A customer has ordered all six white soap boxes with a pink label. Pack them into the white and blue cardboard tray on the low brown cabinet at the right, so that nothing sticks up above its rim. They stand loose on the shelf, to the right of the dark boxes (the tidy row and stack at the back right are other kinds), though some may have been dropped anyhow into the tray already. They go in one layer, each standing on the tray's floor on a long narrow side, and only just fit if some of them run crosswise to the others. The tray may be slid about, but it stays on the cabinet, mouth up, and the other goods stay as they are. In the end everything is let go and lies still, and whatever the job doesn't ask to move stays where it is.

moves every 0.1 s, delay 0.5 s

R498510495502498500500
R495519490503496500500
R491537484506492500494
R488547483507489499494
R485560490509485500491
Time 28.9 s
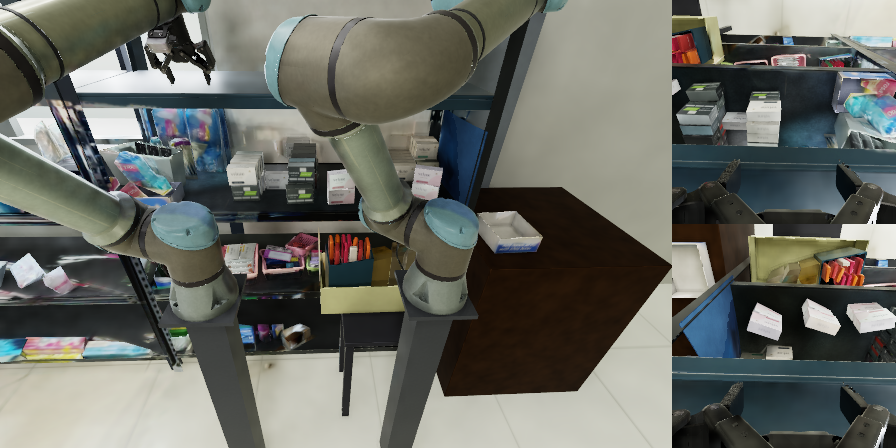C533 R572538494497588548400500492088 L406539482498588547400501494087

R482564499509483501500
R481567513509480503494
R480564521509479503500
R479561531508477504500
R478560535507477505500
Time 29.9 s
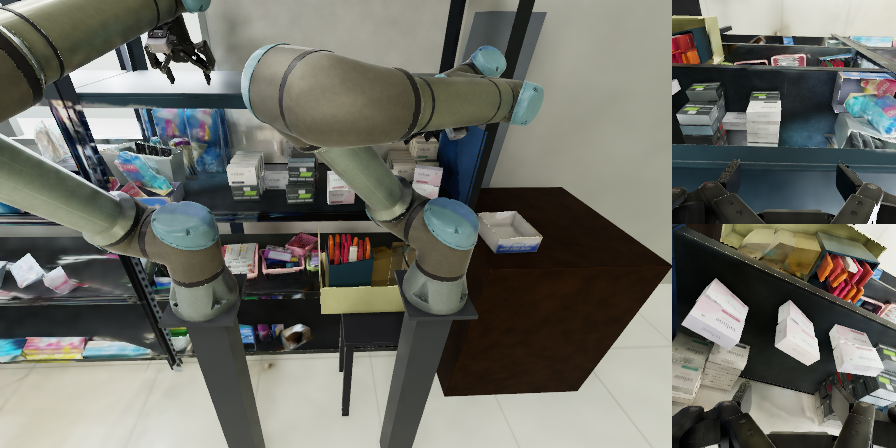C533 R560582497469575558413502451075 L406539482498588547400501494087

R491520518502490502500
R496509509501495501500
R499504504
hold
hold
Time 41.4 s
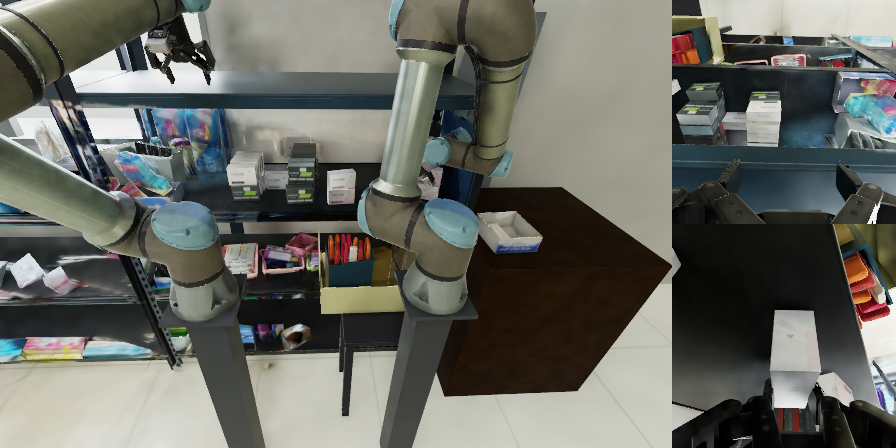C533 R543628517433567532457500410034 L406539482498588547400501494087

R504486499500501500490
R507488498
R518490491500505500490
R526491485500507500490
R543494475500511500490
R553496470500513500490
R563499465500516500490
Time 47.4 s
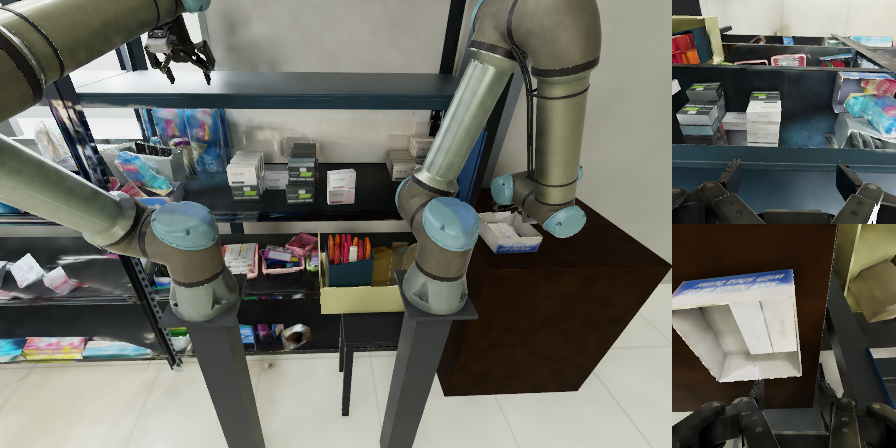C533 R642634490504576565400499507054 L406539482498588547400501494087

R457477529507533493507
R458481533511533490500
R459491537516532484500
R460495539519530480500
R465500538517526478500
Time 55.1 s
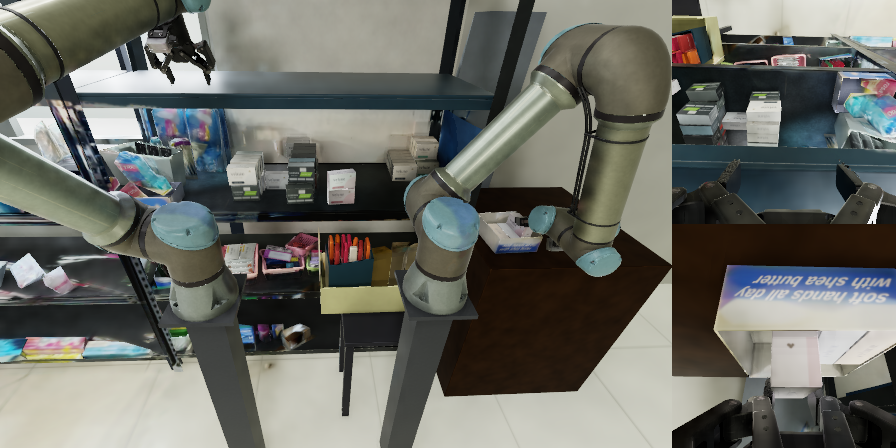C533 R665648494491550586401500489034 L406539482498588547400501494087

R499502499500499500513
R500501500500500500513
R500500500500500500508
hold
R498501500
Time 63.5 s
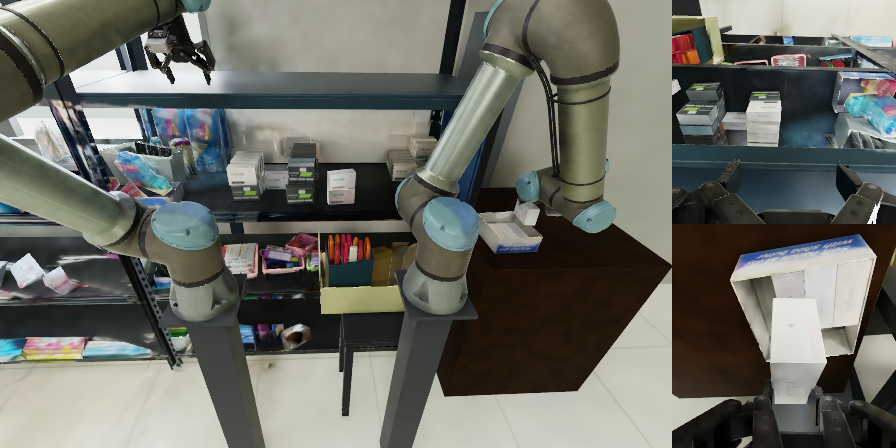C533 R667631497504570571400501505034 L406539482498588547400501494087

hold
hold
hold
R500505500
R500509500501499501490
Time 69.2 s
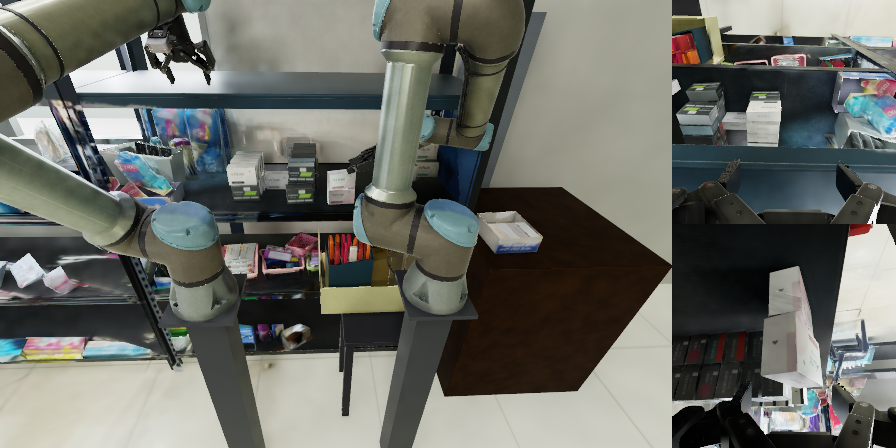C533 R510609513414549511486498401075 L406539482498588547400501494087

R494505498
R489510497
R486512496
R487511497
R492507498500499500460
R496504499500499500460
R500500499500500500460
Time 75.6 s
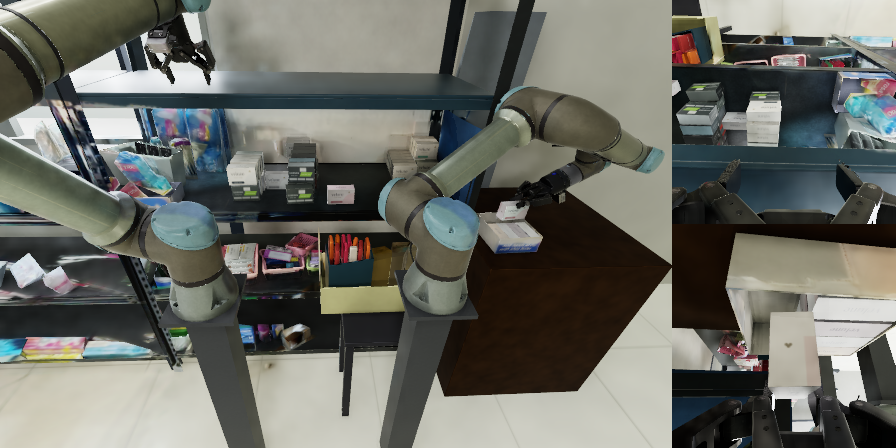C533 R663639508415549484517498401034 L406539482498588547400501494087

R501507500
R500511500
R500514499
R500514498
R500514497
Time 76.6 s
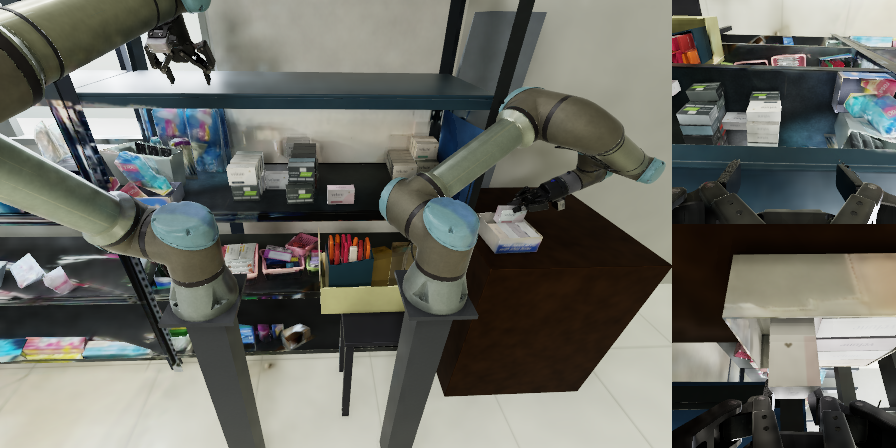C533 R663645510413549493506498400034 L406539482498588547400501494087

R500511497
R500508498
R500503498500499500514
R500501499500500500513
R500500499499500500513
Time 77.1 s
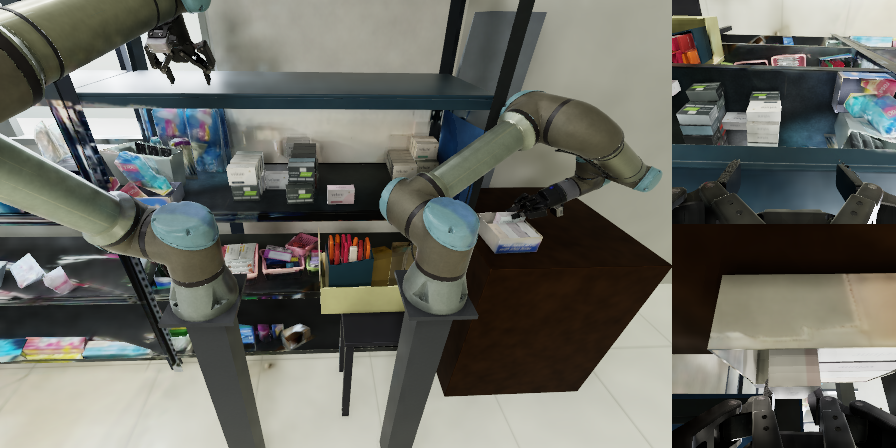C533 R663652508413549494506498400034 L406539482498588547400501494087

R500500500499500500508
hold
hold
hold
hold
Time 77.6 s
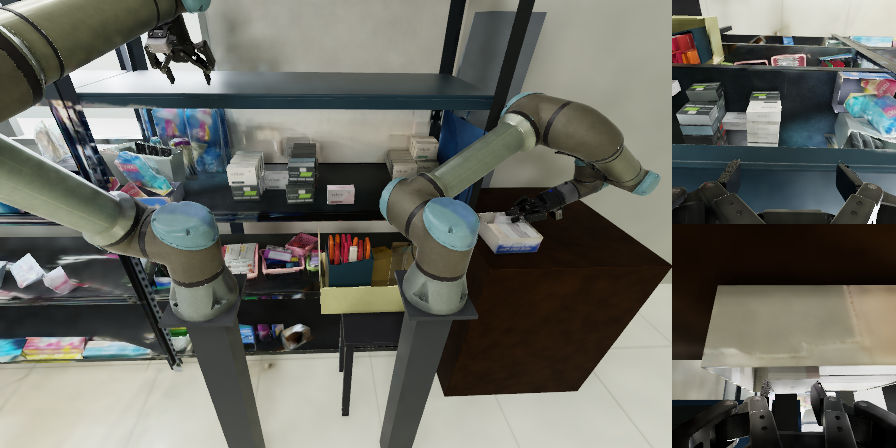C533 R663654508413549493507498400043 L406539482498588547400501494087

R500490499
R500479499
R492473493500501499500
R484474486501503499500
R468478473502506498500
R458480464503507498500
R447482458503508497507
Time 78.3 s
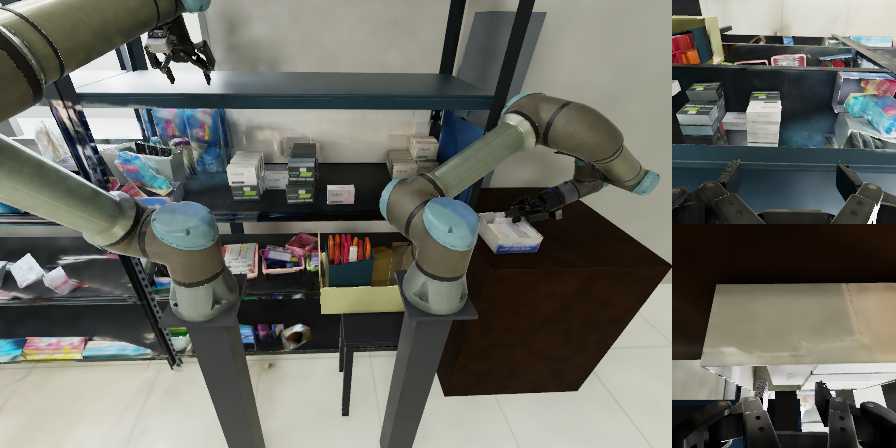C533 R663653507413549493507497400047 L406539482498588547400501494087

R445483457503508497507
R440485460503509496510
R438486464503508496500
R434487472503507496507
R432487478503507497500
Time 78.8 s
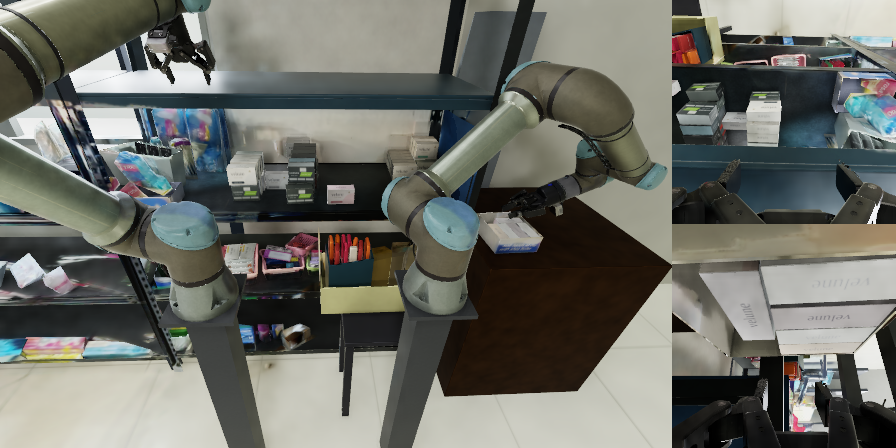C533 R653643499413550498501499400047 L406539482498588547400501494087

R429487488502506497500
R428488494502505497500
R427488504501502496500
R427489509501502496500
R428489516500500497500
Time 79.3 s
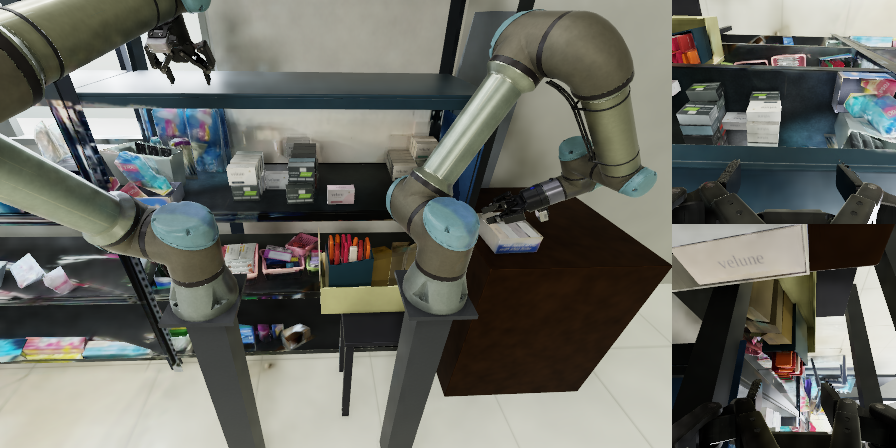C533 R622636480417555512488504401059 L406539482498588547400501494087

R429489519500500497500
R431489523500498497500
R430490525499498497500
R431491527499496497500
R431491528499496497500
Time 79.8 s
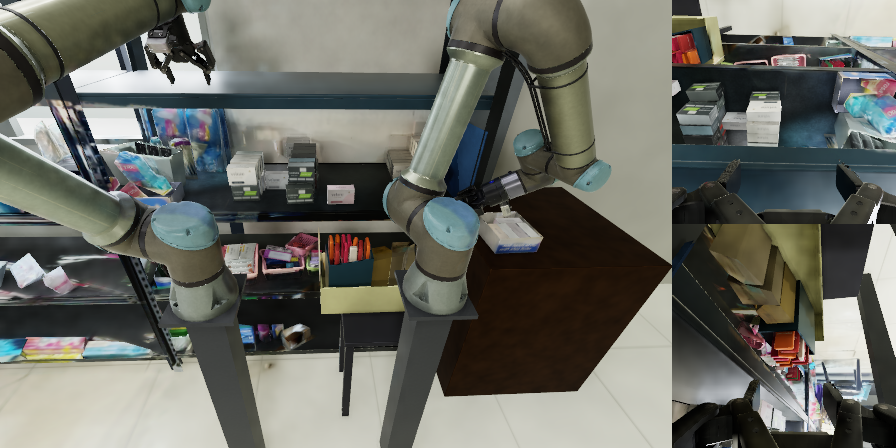C533 R589631480421558518483507402061 L406539482498588547400501494087

R432491529499494498500
R432491530498494498500
R433492532497492498500
R433494533497492498500
R437498531496491498500
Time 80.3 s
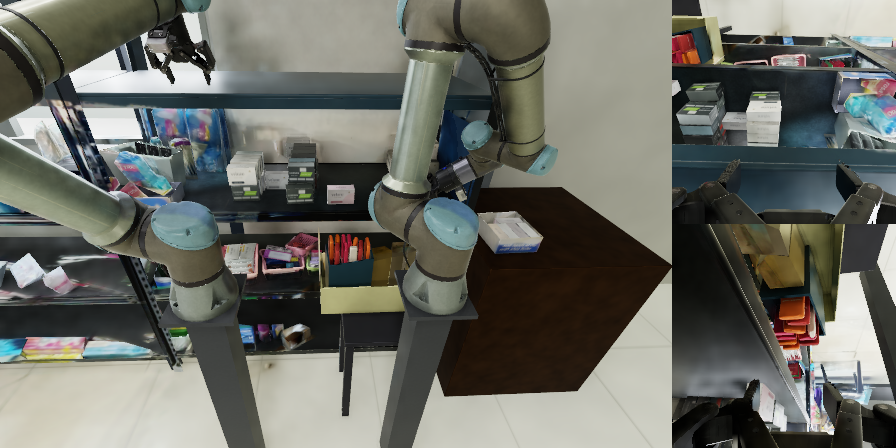C533 R557627491423562515487507401061 L406539482498588547400501494087

R441500528496491498500
R456502521497492498500
R468503516498494499500
R485502508
R494501504
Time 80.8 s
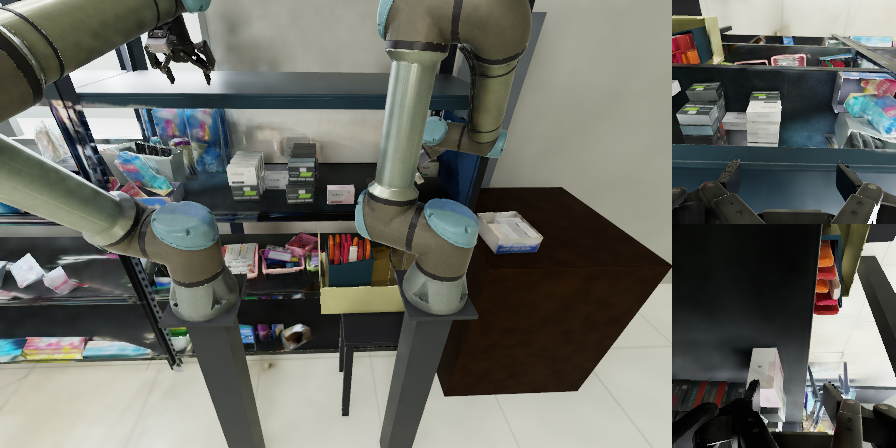C533 R526624504424565504498504400061 L406539482498588547400501494087

hold
hold
R494504500
R489509500
R486512498
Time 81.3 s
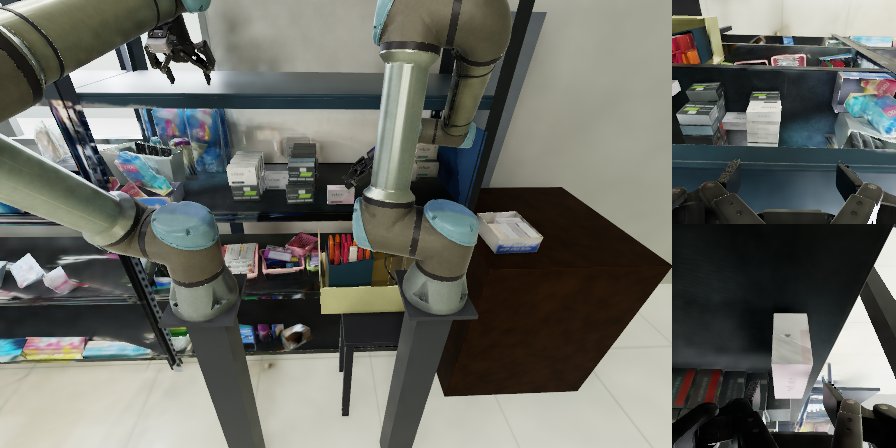C533 R510625512426566493508499400061 L406539482498588547400501494087

R488510498
R493506498500500500460
R497503499500500500460
R500500500500500500460
R500500500500500500460
R500500500500500500466
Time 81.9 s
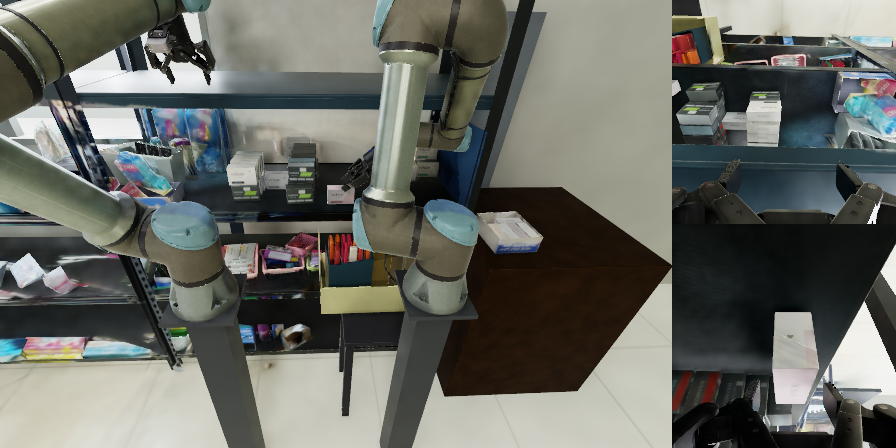C533 R506627512426567494508500400061 L406539482498588547400501494087

R500500500500500500466
R500500500500500500466
hold
R500495500
R501490499
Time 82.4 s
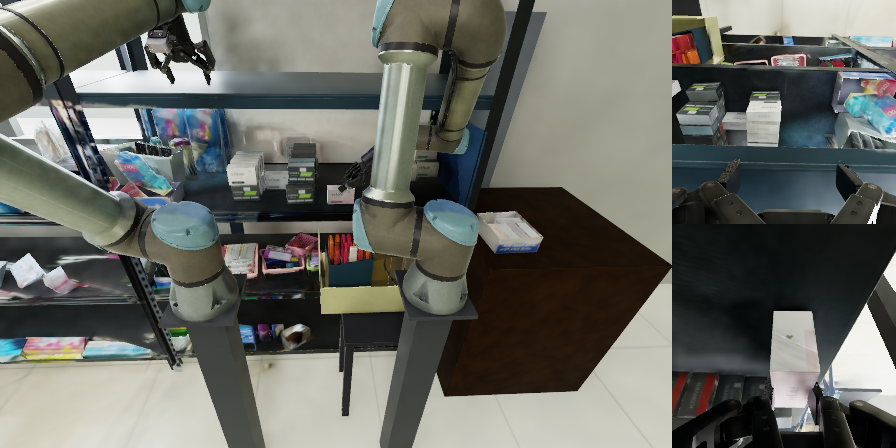C533 R505628512426566494508500400034 L406539482498588547400501494087

R504487498501501500490
R507489498502502500490
R515492492503505500490
R522494488504507501490
R540495479505509501490
R551496475506509501490
R563496472506507499490
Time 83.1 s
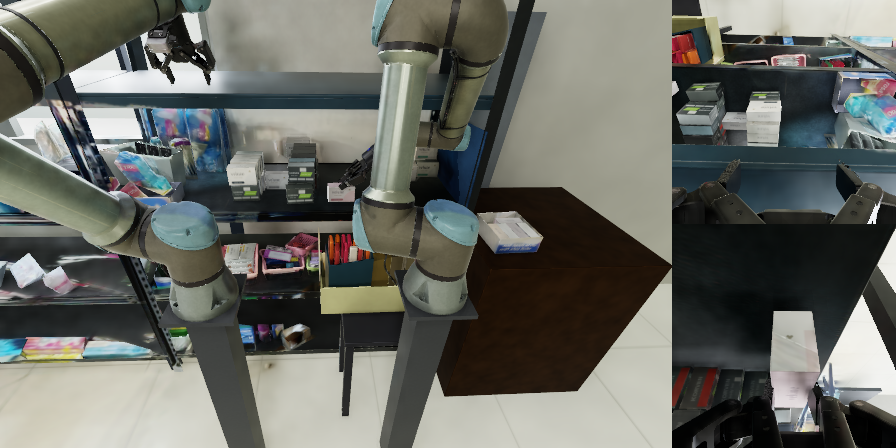C533 R505626511426566494508500400034 L406539482498588547400501494087

R566495472505504498490
R569496473504501498490
R569498473503501499490
R569501474503501499490
R570502474504502498490
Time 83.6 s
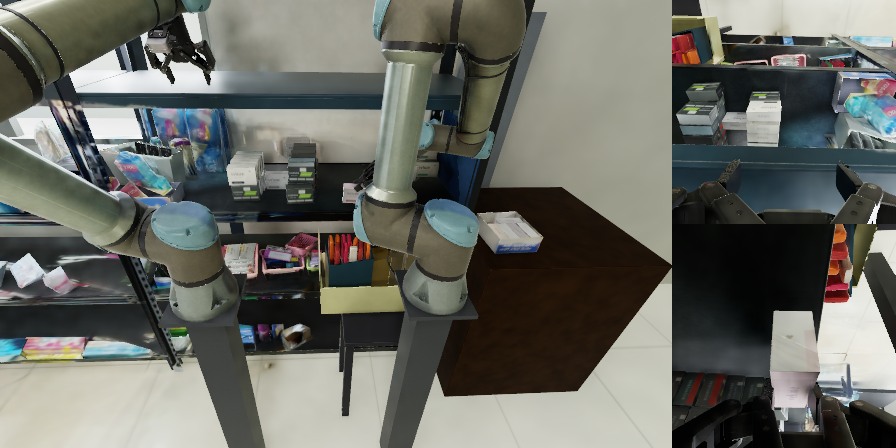C533 R522623503425566508496507400034 L406539482498588547400501494087

R571504475504501498490
R571504475504501499490
R571504478503500499490
R571504479
R573505485502498499490
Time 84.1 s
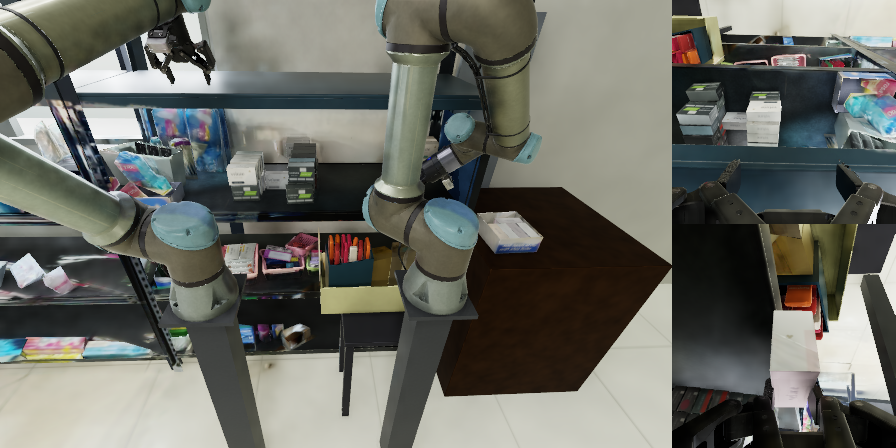C533 R553623491427567514493513401034 L406539482498588547400501494087

R574505489502497499490
R574506496502496499490
R574506500500495500490
R574506507500494500490
R573505510500494500490
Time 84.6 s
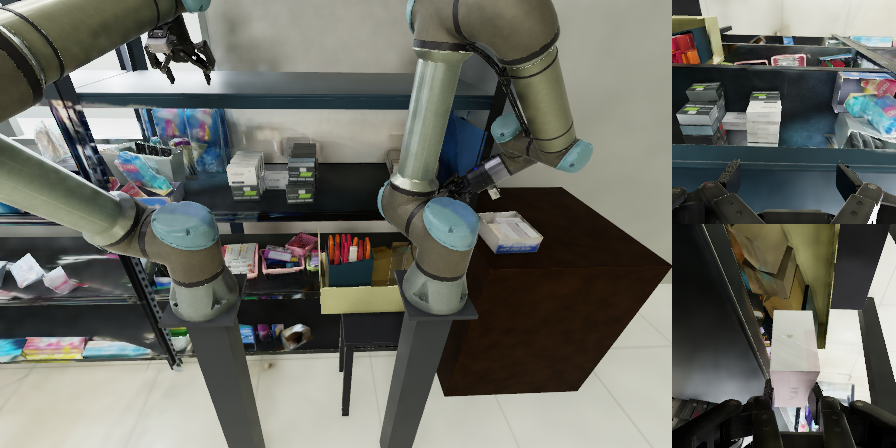C533 R582625481428567517492517402034 L406539482498588547400501494087

R570506518500494500490
R569506524500494500490
R563508536500495500490
R558508544501496501490
R549510553502497502490
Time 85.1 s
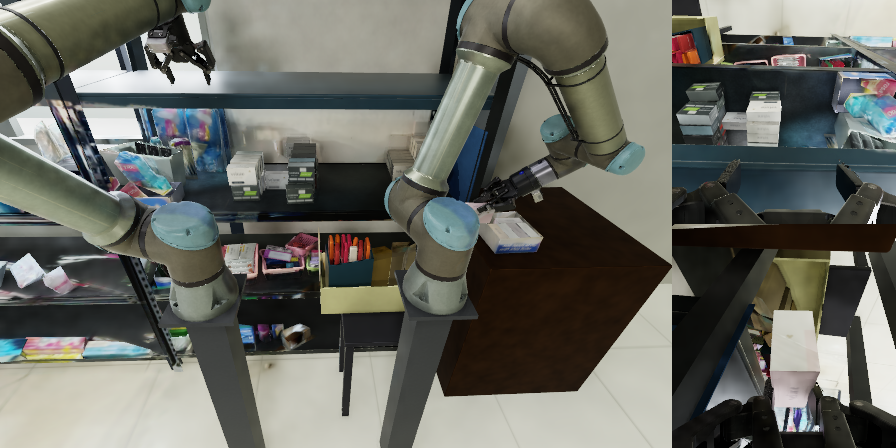C533 R620627480428568513500519402034 L406539482498588547400501494087

R545510556502498502490
R535512550502499502490
R528514542
R516517525
R509518515
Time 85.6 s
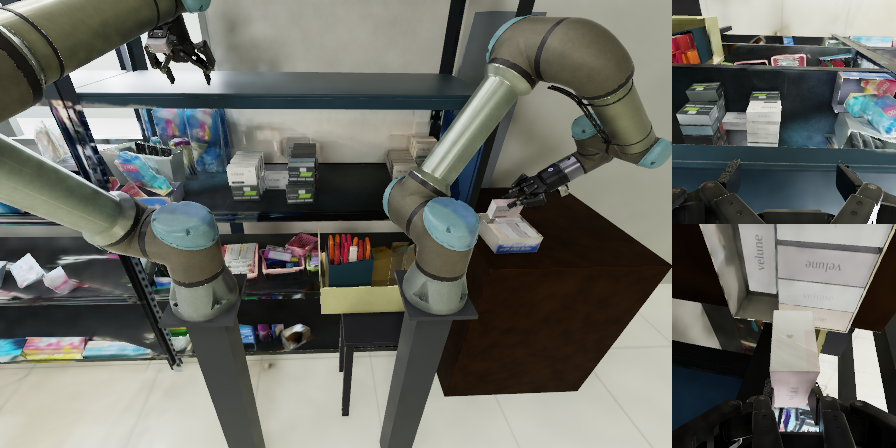C533 R649631495426567508508520402034 L406539482498588547400501494087

R502512504
R501505503
hold
hold
R499504501501500500490
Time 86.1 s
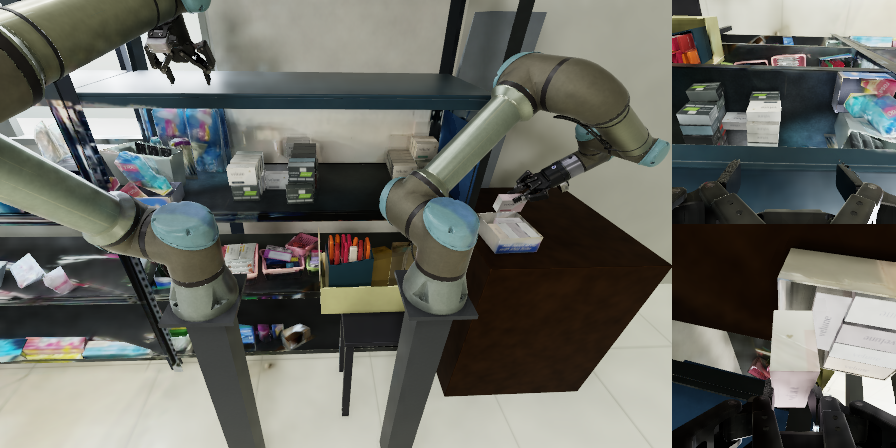C533 R662637514425565508509522403034 L406539482498588547400501494087

R499510500
R498512499
R499511499
R500506497
R500504494
R500502494
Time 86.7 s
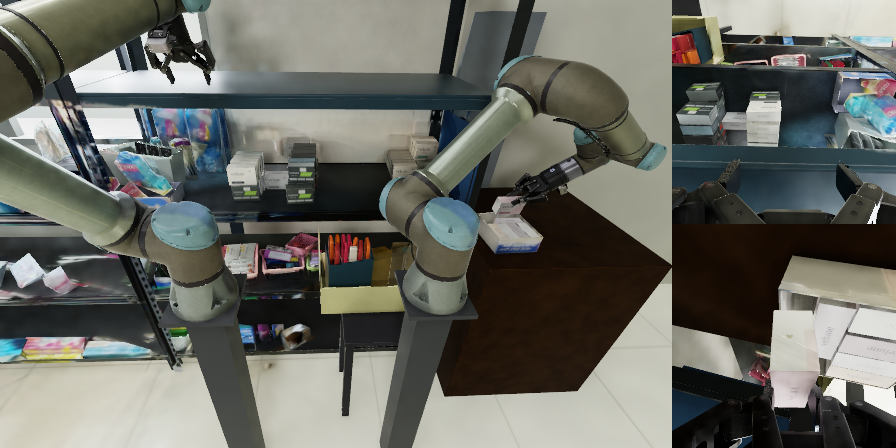C533 R663639515425565508509522403034 L406539482498588547400501494087

R500500495
R501501500497499500490
R500503502493499500490
R500506505490500499490
R499507505489500499490
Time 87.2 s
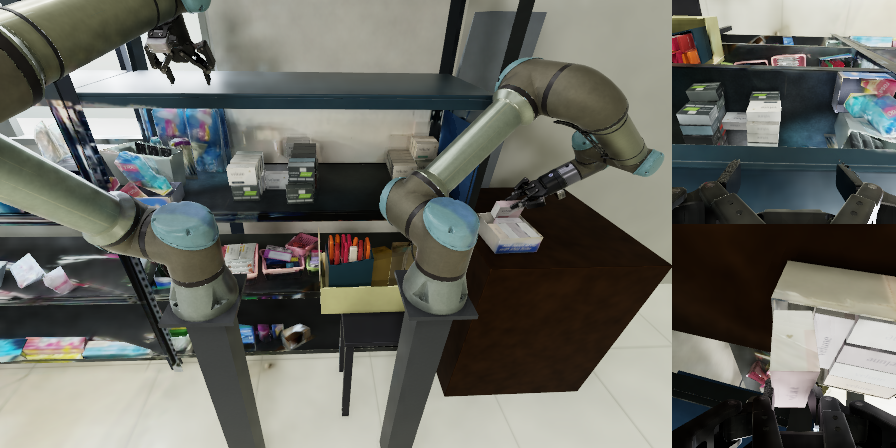C533 R663643514425565508509522403034 L406539482498588547400501494087

R500509504490500499490
R500510504490500500490
R499513503492500500490
R499514503494500500490
R499514501497500499490
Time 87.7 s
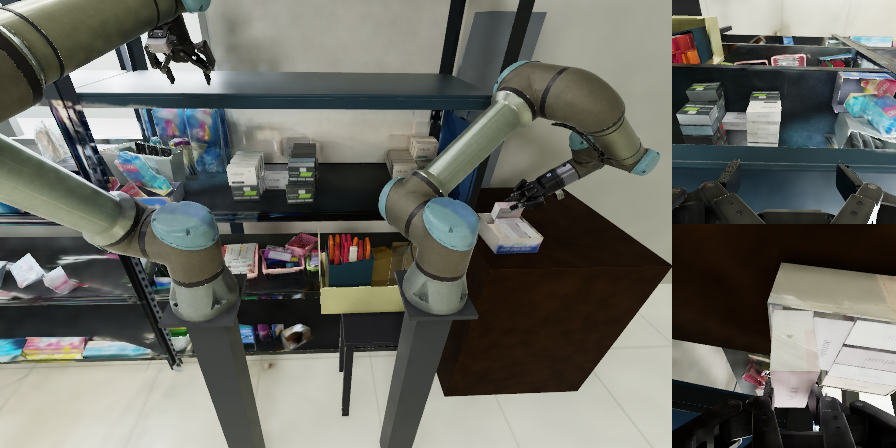C533 R662645514425566503509514401034 L406539482498588547400501494087

R500513501
R500510500
R499508500
R500504499
R500502499
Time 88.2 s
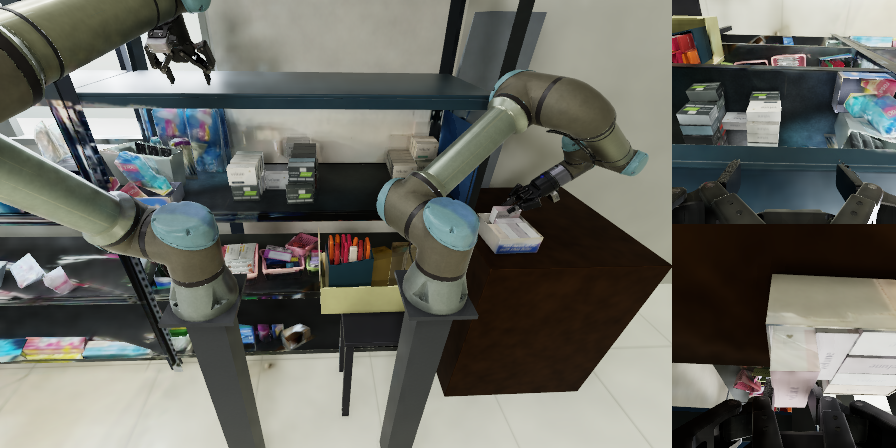C533 R662650516425566494509502400034 L406539482498588547400501494087

hold
hold
R499501499499500501514
R499500499499500501513
R500499500499500500513
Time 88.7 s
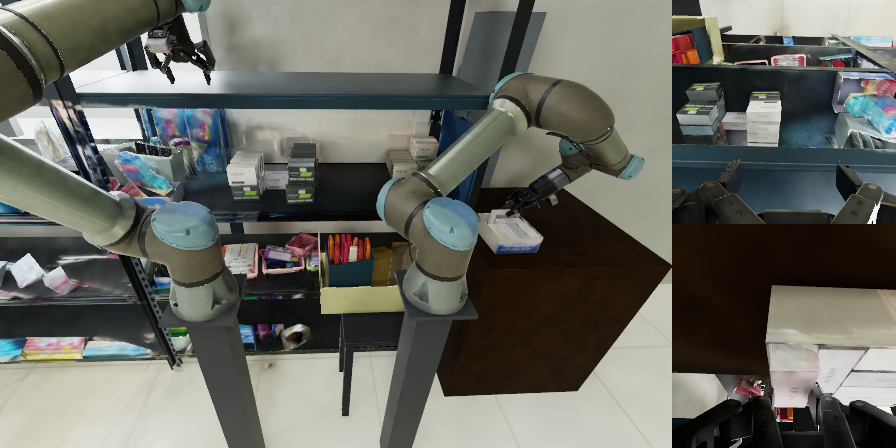C533 R662653516426567494509501400034 L406539482498588547400501494087

R501499501500500500508
R500489501
R499479500
R496464500500500500521
R494456500500500499521
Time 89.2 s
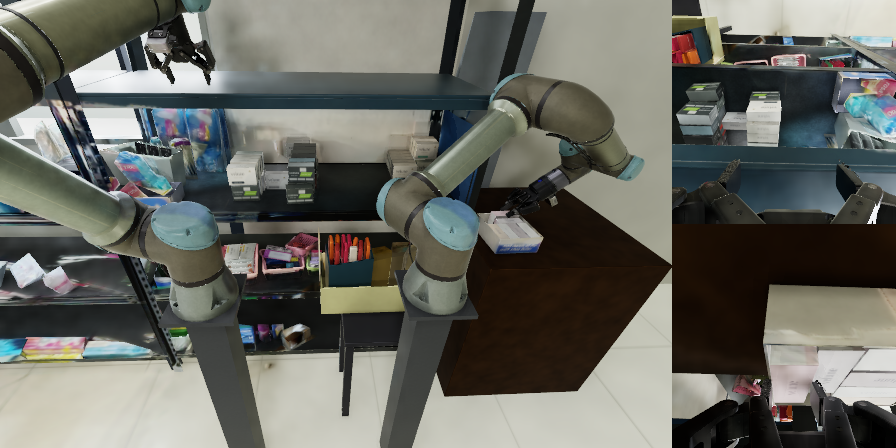C533 R662654516425566493509500400043 L406539482498588547400501494087

R493458500500500499540
R494467499500500500526
R496483500500500501520
R498492500500500500508
hold
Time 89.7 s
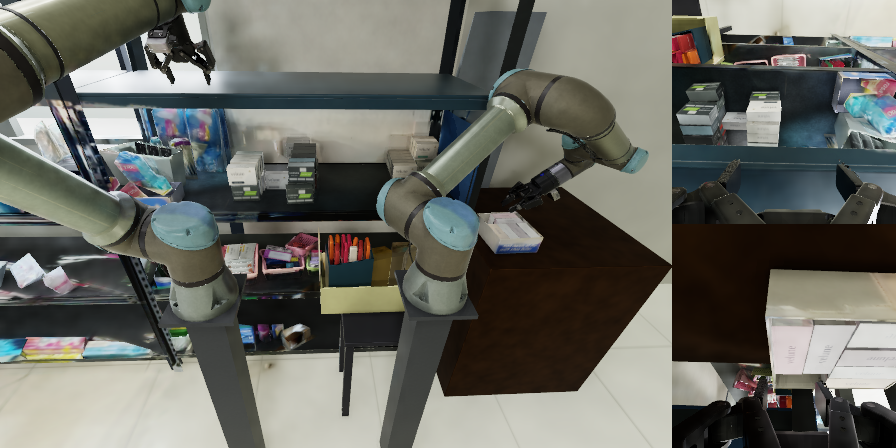C533 R662646516426566493509500400054 L406539482498588547400501494087

hold
hold
hold
hold
hold
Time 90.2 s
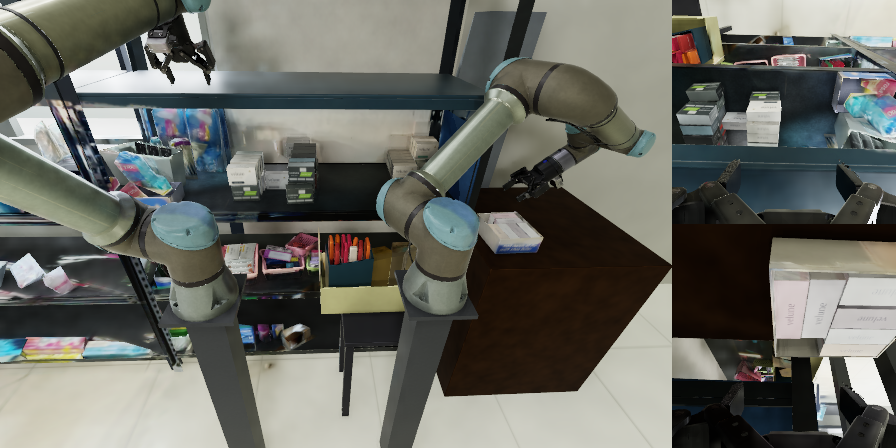C533 R660635516426567493509500400087 L406539482498588547400501494087

hold
hold
hold
hold
hold
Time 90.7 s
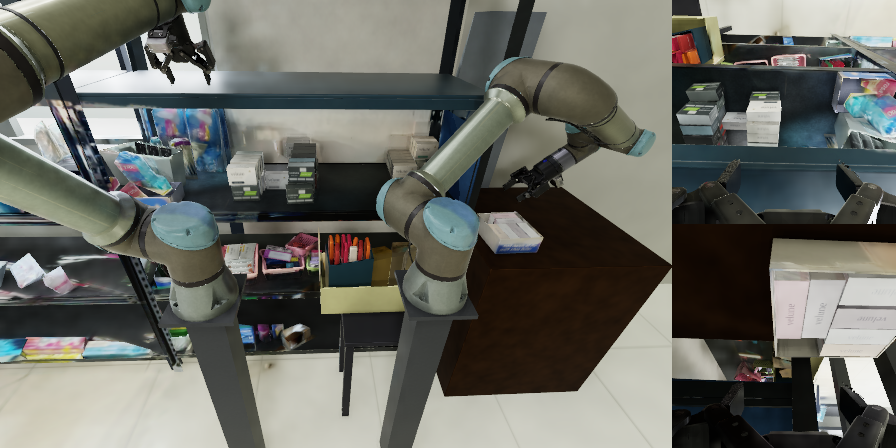C533 R660635516426567493509500400087 L406539482498588547400501494087

hold
hold
hold
hold
hold
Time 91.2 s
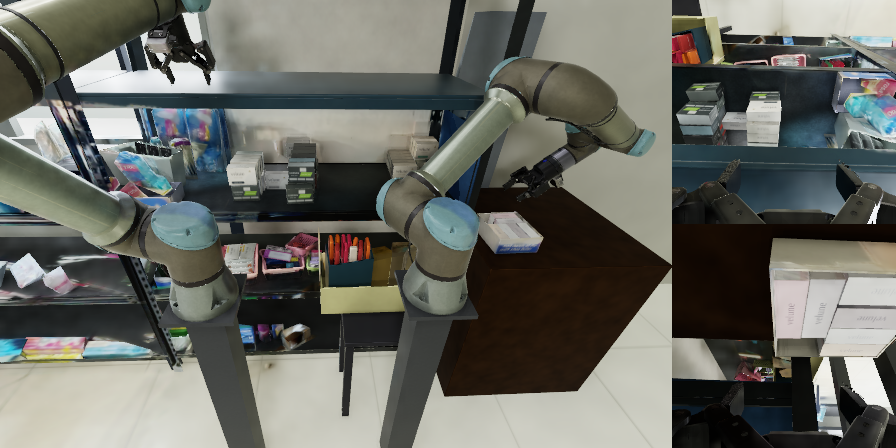C533 R660635516426567493509500400087 L406539482498588547400501494087

done
